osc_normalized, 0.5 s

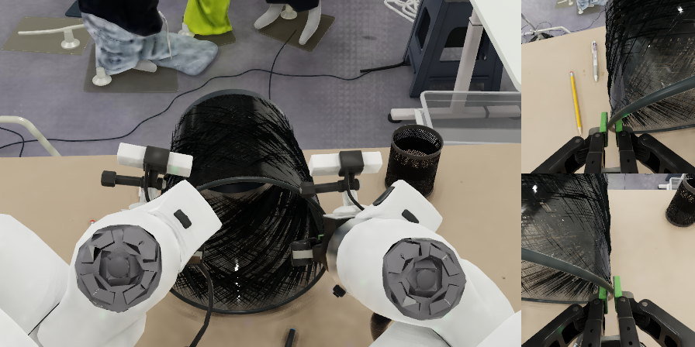R 480 -81 117, 74 10 -67, 12 -99 -1, 6. L 472 148 130, 70 3 -71, -7 -99 -12, 8. Camera -139 42 799, 74 -4 -67, -5 -100 0

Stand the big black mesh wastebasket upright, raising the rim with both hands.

[-0.028, 0.023, 0.116, 0.012, 0.077, -0.003, 1.00, -0.011, 0.001, 0.122, -0.005, 0.079, -0.014, 1.00]
